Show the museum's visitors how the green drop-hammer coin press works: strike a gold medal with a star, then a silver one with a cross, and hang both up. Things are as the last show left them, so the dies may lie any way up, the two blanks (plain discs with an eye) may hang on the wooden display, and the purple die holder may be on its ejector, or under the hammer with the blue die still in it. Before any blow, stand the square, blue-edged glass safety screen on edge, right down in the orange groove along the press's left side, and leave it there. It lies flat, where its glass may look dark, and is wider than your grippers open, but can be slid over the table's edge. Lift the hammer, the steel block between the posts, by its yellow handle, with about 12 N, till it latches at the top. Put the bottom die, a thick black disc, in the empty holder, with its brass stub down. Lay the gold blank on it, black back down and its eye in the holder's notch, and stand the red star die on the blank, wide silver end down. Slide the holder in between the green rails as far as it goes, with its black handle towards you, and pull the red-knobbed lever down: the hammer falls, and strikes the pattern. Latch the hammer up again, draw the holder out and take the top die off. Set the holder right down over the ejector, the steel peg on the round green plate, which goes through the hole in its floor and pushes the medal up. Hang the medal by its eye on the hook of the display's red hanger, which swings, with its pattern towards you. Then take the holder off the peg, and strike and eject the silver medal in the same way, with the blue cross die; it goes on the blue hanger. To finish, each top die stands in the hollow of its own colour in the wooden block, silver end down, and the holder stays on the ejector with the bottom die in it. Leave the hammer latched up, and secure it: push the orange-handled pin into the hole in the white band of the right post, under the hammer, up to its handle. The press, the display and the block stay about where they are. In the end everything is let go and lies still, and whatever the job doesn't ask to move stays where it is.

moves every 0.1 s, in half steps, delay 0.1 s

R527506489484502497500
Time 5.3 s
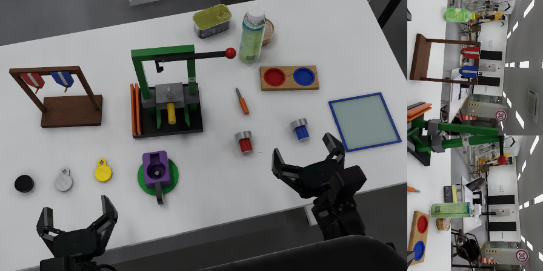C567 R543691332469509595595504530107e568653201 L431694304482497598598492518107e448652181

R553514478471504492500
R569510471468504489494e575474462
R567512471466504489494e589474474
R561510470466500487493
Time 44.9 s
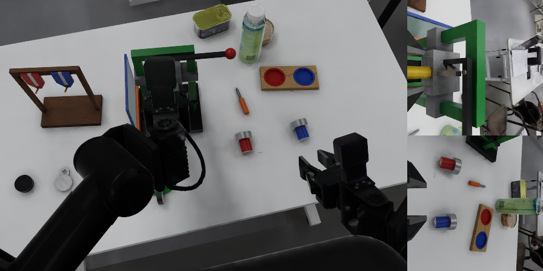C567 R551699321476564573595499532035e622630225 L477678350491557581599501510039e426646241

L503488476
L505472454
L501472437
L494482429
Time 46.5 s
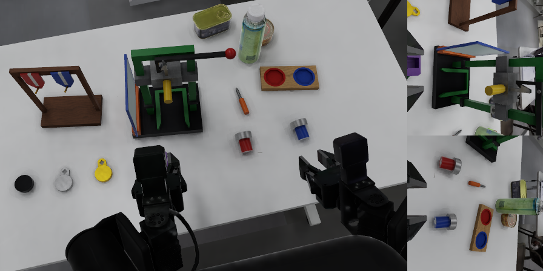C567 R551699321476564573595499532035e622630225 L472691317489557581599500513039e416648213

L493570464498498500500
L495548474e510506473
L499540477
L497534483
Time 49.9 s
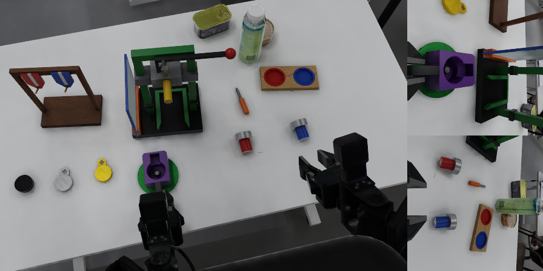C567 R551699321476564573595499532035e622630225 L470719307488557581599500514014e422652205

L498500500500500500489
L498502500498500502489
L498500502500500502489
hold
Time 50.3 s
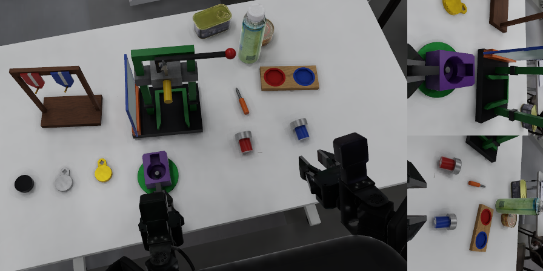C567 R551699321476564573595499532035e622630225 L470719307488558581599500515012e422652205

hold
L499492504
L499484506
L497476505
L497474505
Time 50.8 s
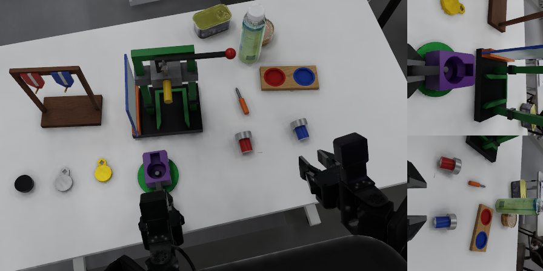C567 R551699321476564573595499532035e622630225 L471717307488558581599500514012e422651205

L497474504
L497474504
L513474507
L529476510500502500490
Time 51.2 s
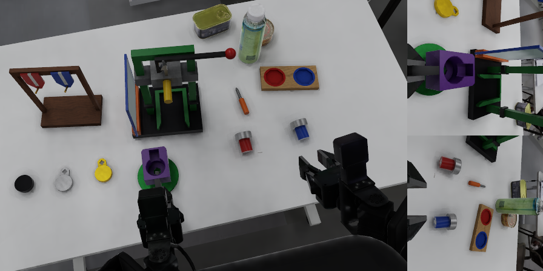C567 R551699321476564573595499532035e622630225 L471713307488558581599501514012e420651205

L554494513
L567514514500504498490
L573524511
L545512509
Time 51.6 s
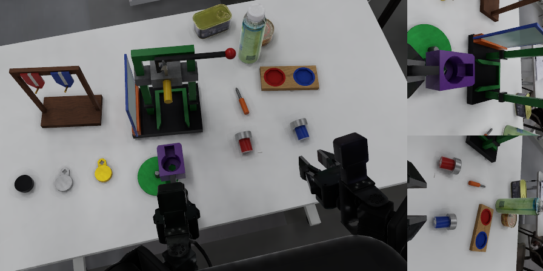C567 R551699321476564573595499532035e622630225 L480713309490558581599501512012e426653208

L541508510500502498490
L536510512
L543510511502502498490
L537508510
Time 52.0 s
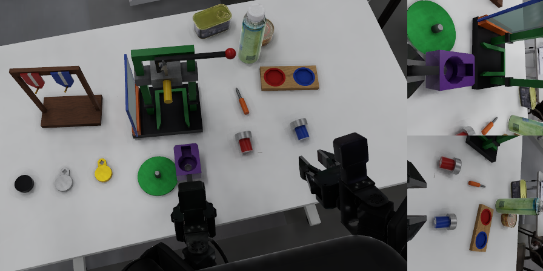C567 R551699321476564573595499532035e622630225 L489717310491559581599501511012e433655211

L529506508500502500490
L523502507
L517502506
L514506503
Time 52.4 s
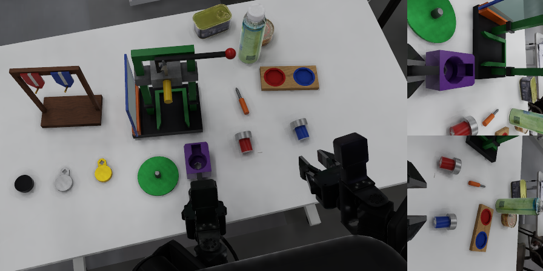C567 R551699321476564573595499532035e622630225 L493718311491558581599501510012e437656213

L512508502
L511508504
L511508504e503500517
L507504506e496498518
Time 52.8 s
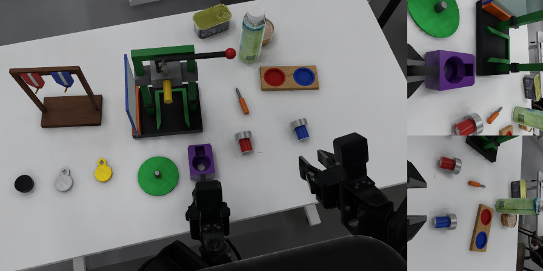C567 R551699321476564573595499532035e622630225 L495720311492559580600501510012e439656214

L503502505
hold
hold
hold
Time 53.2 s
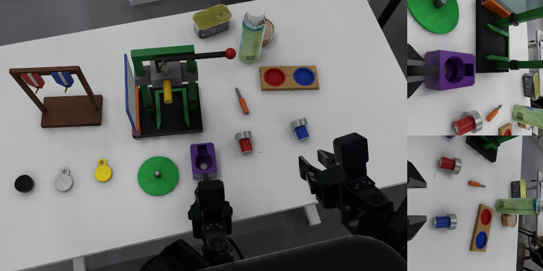C567 R551699321476564573595499532035e622630225 L496721312492558581600501509012e439656216

L498500500500500500526
L498500500500500500526
L498500500502500500521
L500500500502500500506
hold
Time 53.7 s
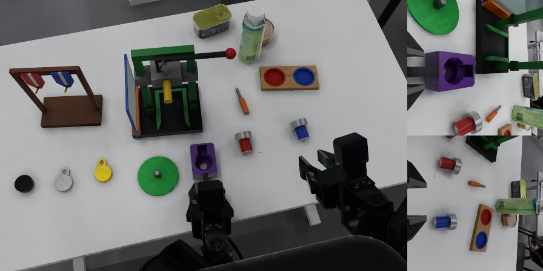C567 R551699321476564573595499532035e622630225 L496721312492558581600501510036e439656216

hold
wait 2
L502468490
L504438480
L471432482498508500500
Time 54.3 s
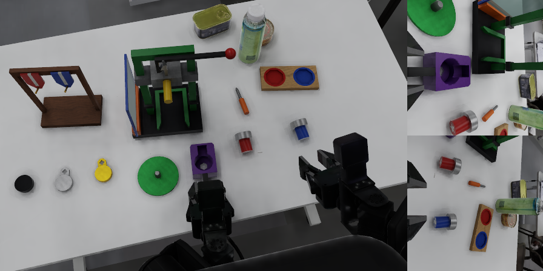C567 R551699321476564573595499532035e622630225 L496716311491557582599500510037e436655215

L437440489496516501500
L412462500495514503500
L416478509497514504500
L418488510497514504500
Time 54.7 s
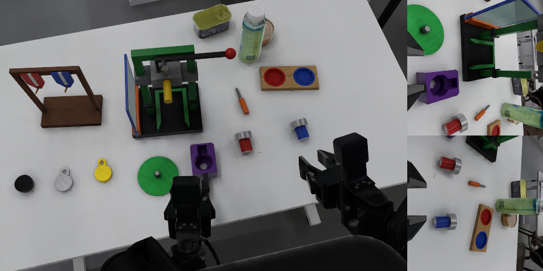C567 R551699321476564573595499532035e622630225 L486706309500560580600499501037e421651213

L439492508499510504500
L440496506499510506507
L434502503495512503507
L414500509497512505505
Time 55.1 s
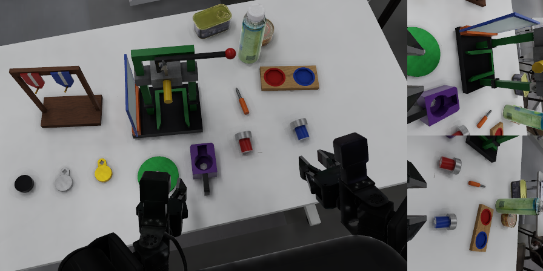C567 R551699321476564573595499532035e622630225 L474705310507561579600500492041e409644212

L437500507499510504500
L439502508497510504505
L433502507496512501505
L414498513499512504500
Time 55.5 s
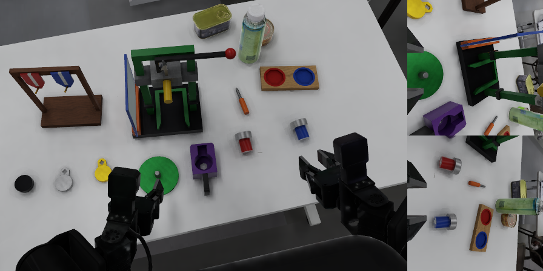C567 R551699321476564573595499532035e622630225 L462705311513563576598500483046e400637211

L437498509499508504500
L437500507497508504500
L433500509498512502500e473468492
L414500513499510504500e471462490
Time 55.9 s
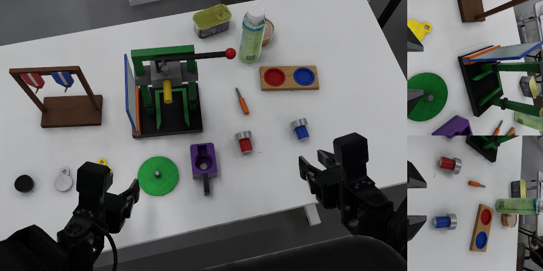C567 R551699321476564573595499532035e622630225 L450705312520564574597500474048e393630211

L438502505497506504500
L440504502497508504508
L433500507498512502508
L414498513497512504506
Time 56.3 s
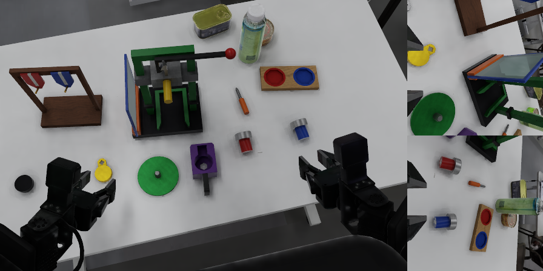C567 R551699321476564573595499532035e622630225 L438706313525566571594500466052e388624210

L436496511499508504500
L436496511499508504505
L433500509498512502500
L416500511499512504500
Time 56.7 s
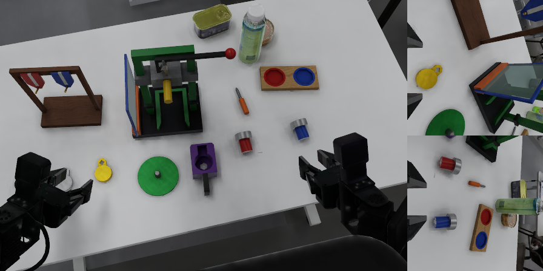C567 R551699321476564573595499532035e622630225 L426707314531568567591500458058e385619210

L439498510500508502500
L439502510500506502500
L434506511500512502500
L424510511497512504500
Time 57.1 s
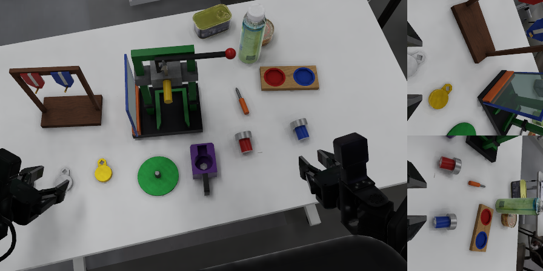C567 R551699321476564573595499532035e622630225 L413707315536569563587500451060e384617211

L445506511498506502500
L457508510500504502500
L464512507500508500500
L464514505500506500500
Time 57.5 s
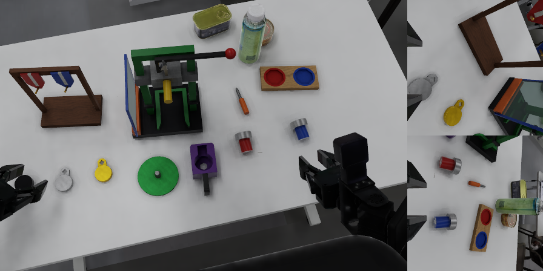C567 R551699321476564573595499532035e622630225 L402710316539570560584500445060e385618214

L470510508500504502500
L478508506
L484504507500502500500
L487506503
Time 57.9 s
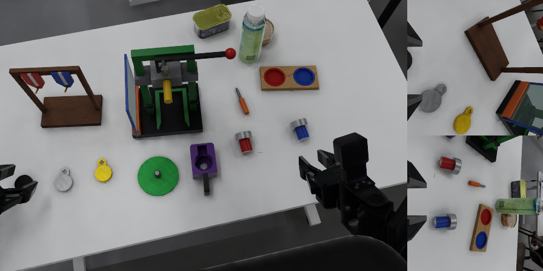C567 R551699321476564573595499532035e622630225 L397712316540571558582500443060e386620216

L487504505500502500500
L487506503
L487504505500502500500
L491504502
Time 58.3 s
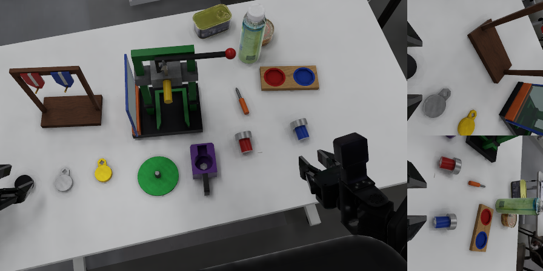C567 R551699321476564573595499532035e622630225 L394713316541571557581500441060e387621218

L495500503
hold
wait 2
L501510504
L499520504
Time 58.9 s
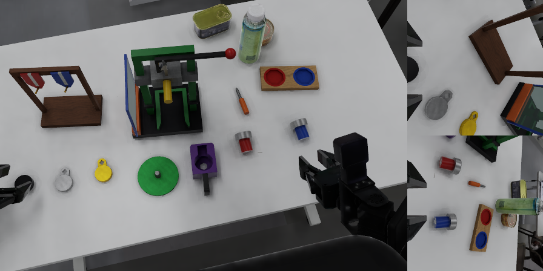C567 R551699321476564573595499532035e622630225 L393714317541571557581500441060e388622219

L502522502
L502518502
L501514504502502500500
L502512502
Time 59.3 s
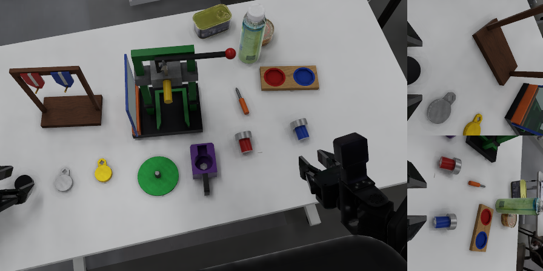C567 R551699321476564573595499532035e622630225 L393717317542571557581500441060e390625221

L500512502
L500514500
L500510500
L502506500500500500489
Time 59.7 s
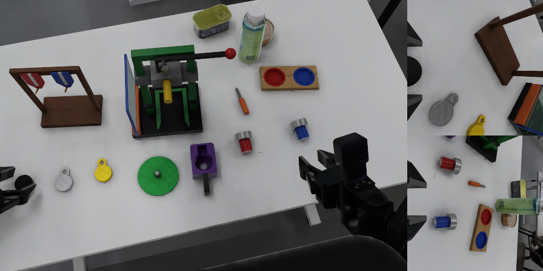C567 R551699321476564573595499532035e622630225 L393720317542571557580501440060e392627222

L500500502500500500489
L500500502500500500492
hold
hold
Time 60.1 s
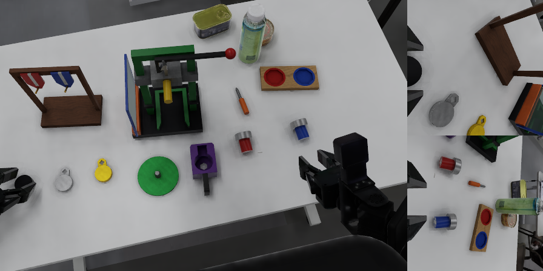C567 R551699321476564573595499532035e622630225 L393720318542571557580501440050e392627223

hold
hold
L500500500500500500460
L500500500500500500460
L500500500500500500462
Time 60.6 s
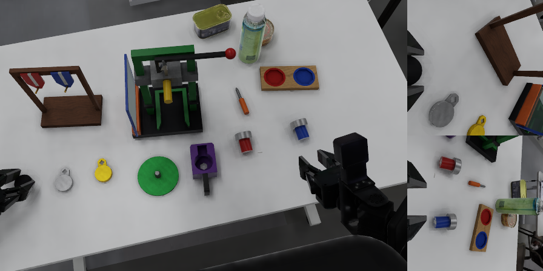C567 R551699321476564573595499532035e622630225 L393720318542571557580501440039e392627223

L500500500500500500462
L500500500500500500462
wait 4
L516472501498498500490
L532446503
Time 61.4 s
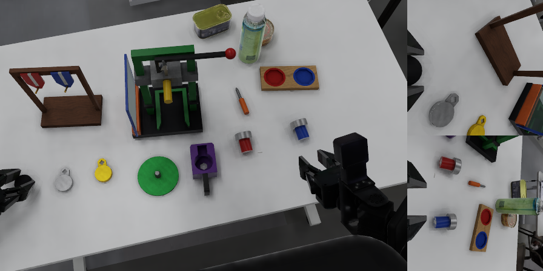C567 R551699321476564573595499532035e622630225 L394719318542571557580500441039e392626222

L549454500498498500490
L560478498496496501490
L572490497494496501490
L547494498
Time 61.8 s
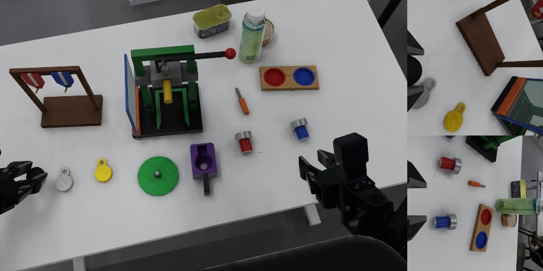C567 R551699321476564573595499532035e622630225 L405712320540572557582500443039e387621218

L547494498496498499490
L555494499496494501490
L575488501496496499490
L549494498
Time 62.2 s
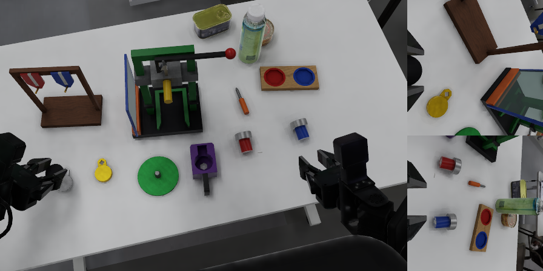C567 R551699321476564573595499532035e622630225 L416710320538573557584499445039e387621218

L551492500498498500490
L559490502496494501490
L578484506496496499490
L552488507
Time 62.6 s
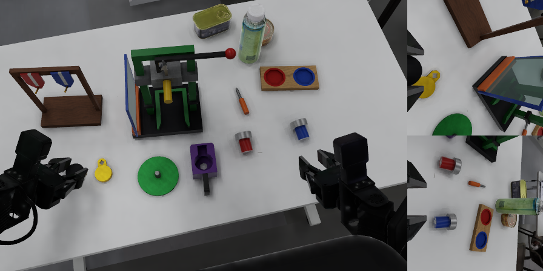C567 R551699321476564573595499532035e622630225 L428708320536574556585498448039e388622219

L552488507498498500490
L558492504496494501490
L580486508498496498490e526534512
L554490507e521526506
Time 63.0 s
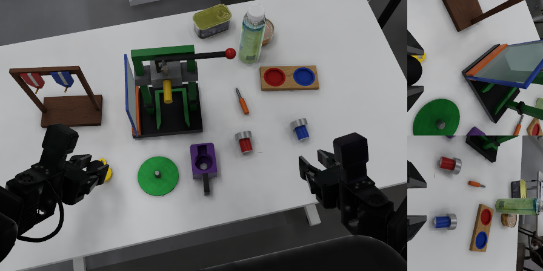C567 R551699321476564573595499532035e622630225 L439706322534575556587498450039e390625221

L553498503496496499490
L559504500494494501490
L581494504
L554496505498498500490
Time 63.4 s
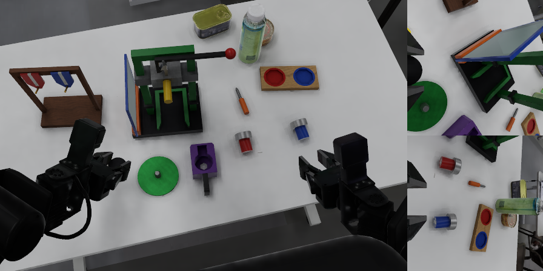C567 R551699321476564573595499532035e622630225 L451706323533576556588496453039e396631224

L553500503
L562502505496496499490
L579504504496496499490
L554502503
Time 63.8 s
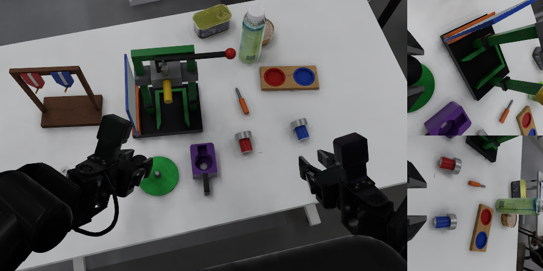C567 R551699321476564573595499532035e622630225 L463706324531577556590496456039e402636228

L555502501496498499490
L559506502496494501490
L579502504
L555502501496498499490
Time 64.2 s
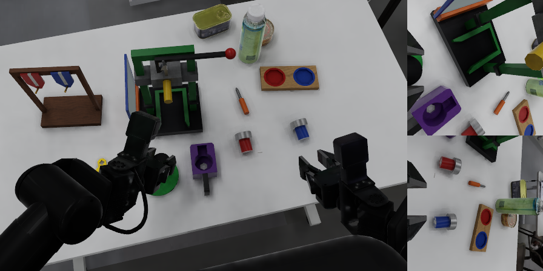C567 R551699321476564573595499532035e622630225 L475706325529578556591495459039e410641231

L551504502
L550504504498496502490
L557502502496496499490e551522511
L549504500
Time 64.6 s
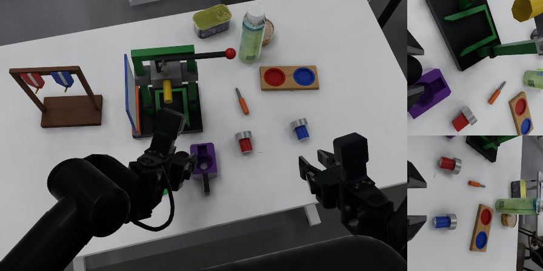C567 R551699321476564573595499532035e622630225 L485707326528579555592495461039e418644235

L535504499
L525510497
L519514496498498502490
L515514497
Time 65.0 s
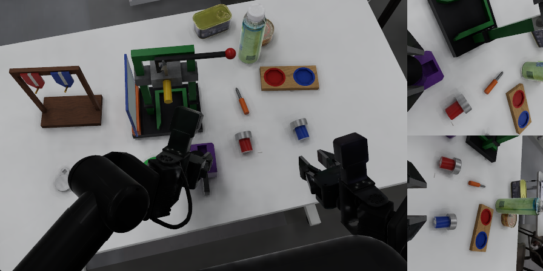C567 R551699321476564573595499532035e622630225 L492708327528579555592494462039e424647236

L515512497
L513512497
L513510499
L513510499
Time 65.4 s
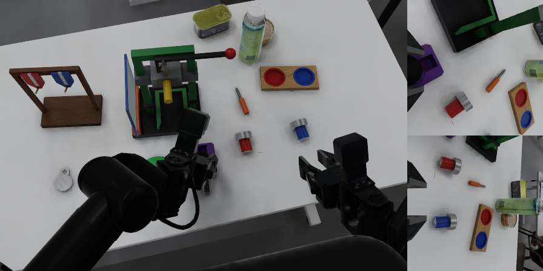C567 R551699321476564573595499532036e622630225 L495710327527580554593494463039e427648237

L508506500
L504502499
hold
hold
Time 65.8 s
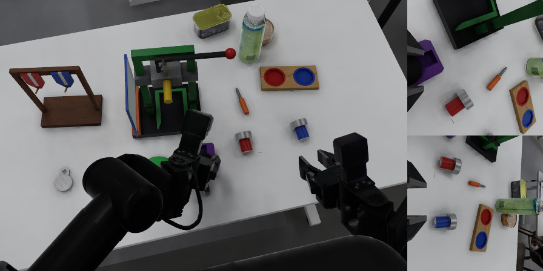C567 R551699321476564573595499532036e622630225 L496711326527580554593494463039e428648237

L502502502
L501506504
L499506506
L498506508498498500490
L498506510
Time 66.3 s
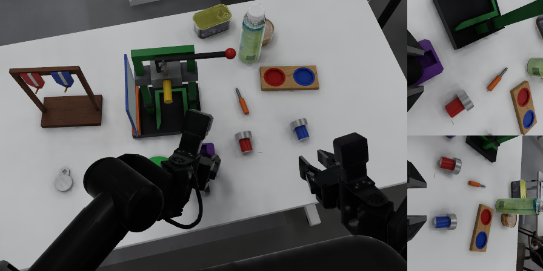C567 R551699321476564573595499532036e622630225 L496712327527580554593494463039e428648238

L500504510
L498504510
L500504508
L499502506
